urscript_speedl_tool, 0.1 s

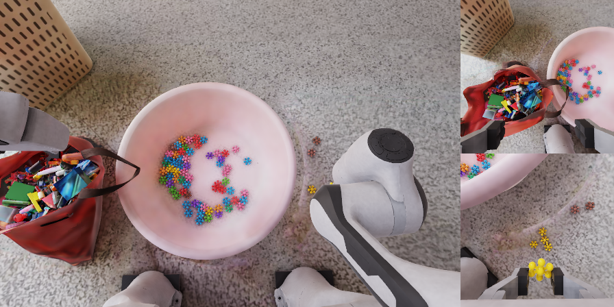R 279 683 101, 7 99 -10, 64 3 77, 24. L -354 430 133, -2 100 -1, 100 2 1, 77. Camera 871, 0 96 27, 100 0 0

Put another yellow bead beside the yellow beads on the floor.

speedl(in_tool([-0.055, 0.016, 0.302, 0.09, 0.28, -0.07]), a=5) # right
rq_move(192) # right
speedl(in_tool([0.000, 0.000, 0.000, 0.00, 0.00, 0.00]), a=5) # left
rq_move(2) # left
